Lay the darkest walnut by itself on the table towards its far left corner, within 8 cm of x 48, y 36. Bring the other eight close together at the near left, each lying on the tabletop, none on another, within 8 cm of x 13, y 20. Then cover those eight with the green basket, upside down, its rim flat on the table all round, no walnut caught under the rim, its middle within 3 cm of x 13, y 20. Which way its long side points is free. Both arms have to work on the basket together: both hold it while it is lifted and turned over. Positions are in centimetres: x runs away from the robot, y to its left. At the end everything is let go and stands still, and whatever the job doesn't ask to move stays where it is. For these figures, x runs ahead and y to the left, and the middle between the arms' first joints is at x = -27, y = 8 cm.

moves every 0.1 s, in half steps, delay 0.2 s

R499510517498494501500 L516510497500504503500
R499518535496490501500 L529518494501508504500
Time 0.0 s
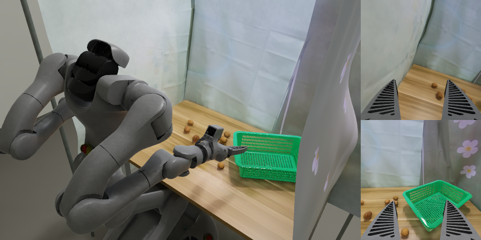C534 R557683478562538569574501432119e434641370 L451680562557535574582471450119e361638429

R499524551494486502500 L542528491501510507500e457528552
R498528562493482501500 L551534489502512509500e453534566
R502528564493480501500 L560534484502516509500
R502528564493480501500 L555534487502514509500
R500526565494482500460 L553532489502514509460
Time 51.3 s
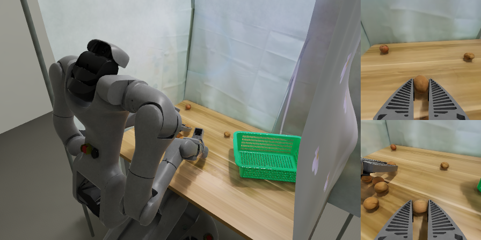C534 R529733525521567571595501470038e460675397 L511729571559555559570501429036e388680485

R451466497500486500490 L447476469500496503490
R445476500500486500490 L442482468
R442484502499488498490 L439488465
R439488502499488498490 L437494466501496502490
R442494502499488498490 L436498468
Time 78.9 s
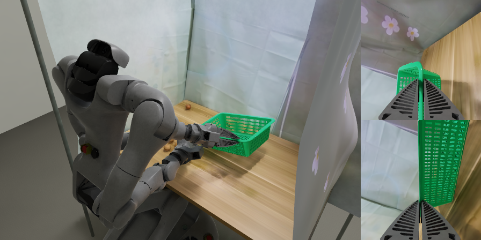C534 R525711533545514588521594474003e445664390 L562689495590534526486581443010e414681493

R500500513479498481500 L485452531483492483500
R497500515476498478500 L478442539479490478500
R498500510487498488500e513508497 L485466523488494486500e473502486
R498502510487498488500 L483470523488494486500
R499504511480498480500 L477458535483490480500
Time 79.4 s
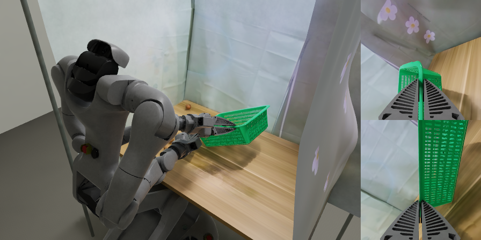C534 R525711535546521586535585460003e446665389 L559678503593525528501573432010e406681491

R498504513479496476500 L468454543481488477500
R496506514479496476500 L465458543478488477500
R496506514481496474500 L461460544481486477500
R496504514481496474500 L459462545481486477500
R498504513481496471500 L459464545481486477500
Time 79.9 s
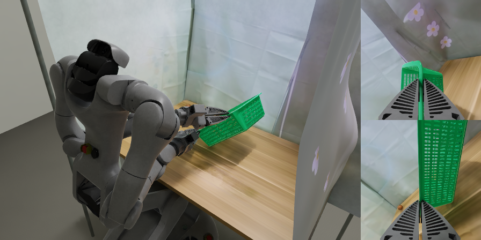C534 R524713537549527583551568448003e449667389 L552669514593513534521559422009e397681486

R498500510490496485500e520512499 L474478525488490486500e476494475
R498500510490496485500 L474480525488490486500
R499498511486496475500 L464470541483486480500
R499496514487496472500 L455466549480484480505
R500492513487496472500 L454466544479484478500
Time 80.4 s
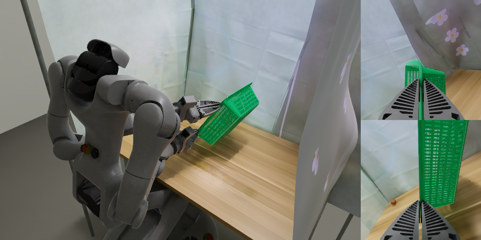C534 R524714539552528581565549442003e453669390 L543663524590504543538542418008e388680478

R500488513487496472500 L454462544479484478500
R499484511487496472500 L452464546479484478500
R501482510487496469500 L449464546479484478500
R501490507493498482500e513506502 L470478526488490486500e488494486
R501492507493496482500 L470482526487492485500
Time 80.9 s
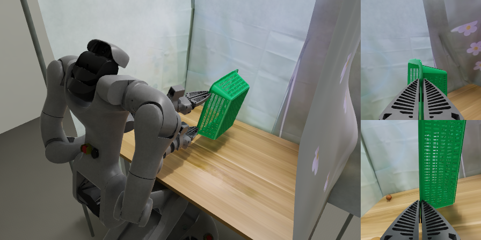C534 R524711541556524579576523439003e456671391 L532655536583497555555518418007e383677469

R503492503494498487500e510504499 L477484519491494489505e489496499
R501490504492498481500 L467482526487492488500
R503488503488496471500 L452482536479488481500
R502488506486494465500 L441484545474486475500
R503494503492496478500e516506500 L464492525484492485500e487490482
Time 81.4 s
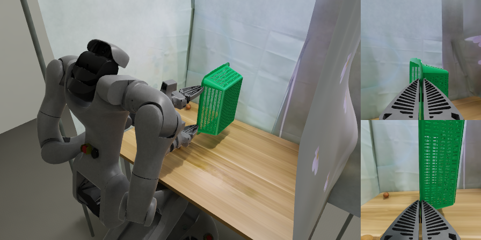C534 R525708542558520579580504440003e459672391 L524652542579495562562501421007e379675465

R501496502492496478500 L464498525483492486500
R501492502490494469500 L450498537475490479500
R500494503487492463500 L440506540469488479500
R503494500487492463500 L440510538469488479500
R503496500487490463500 L442518536469490479505
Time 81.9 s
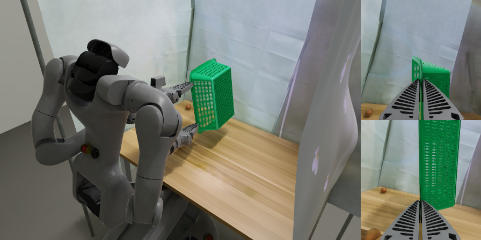C534 R525706542559512580580477445003e464674390 L512652551572497569566474430006e376671457

R502498499487488463500 L443524535468490477500
R503500497487488463500 L445530531468490477500
R502502496486488465500 L445536528471492478500e477480485
R502506496487488466500 L450544524472492476500e467484499
R505510496487490466500 L454550520475494477500
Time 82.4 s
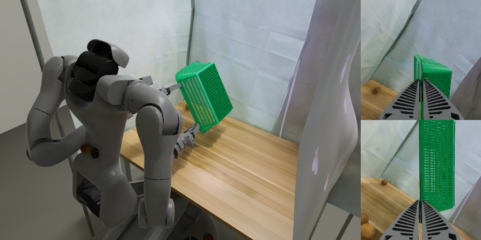C534 R526704542553502585572446456003e473675387 L498659560566504575563443447005e374664446

R506514495487490466500 L457558518475494477500
R506514495487490466500 L459558514475494477500
R502514493487490469500 L462562511478494477505e472490508
R502516493488490471500 L464562507479494478500e466494518
R499518493487490472500 L467564504480496480500
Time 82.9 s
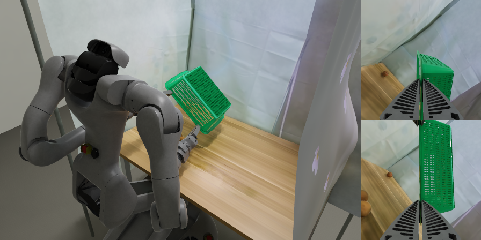C534 R527705541545497589556423469003e483675383 L487673564564508576550420467004e369660443

R499516493487492472500 L469564503482498479500
R498518491488492473500 L470566499482498479500
R495518491488492473500 L472568498480496480500e483498514
R494518490488492473500 L473568496482496479500e481502518
R494516490489492475500 L475566495485500479500
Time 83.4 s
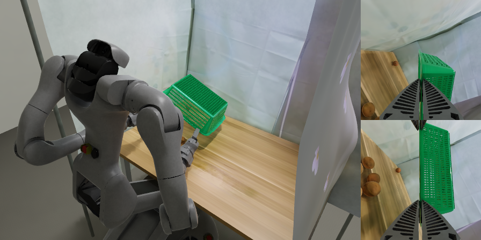C534 R526709539536497593537409482003e490674380 L479689565564509576533407484004e364659446

R491514489486492475500 L476568494483500480500
R494514487485492473500 L480568488482500479505
R490512482486492475500 L480564483483500477500
R485512479486492475500 L479564481485500476500
R473512465490494485500 L470548468490500485500
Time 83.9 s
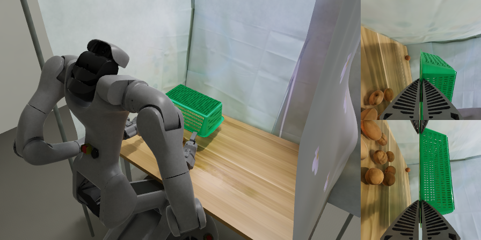C534 R522712537528499596515401495003e495672377 L472707562565508576514401499003e362659449

R463512453492494494500 L465530456494502492500
R453510445494492500500 L456516448494502500500
R452506444496494501500 L453510445
R451502442496494501500 L451502445496502501500
R451502442497496503500 L453502445494502502500
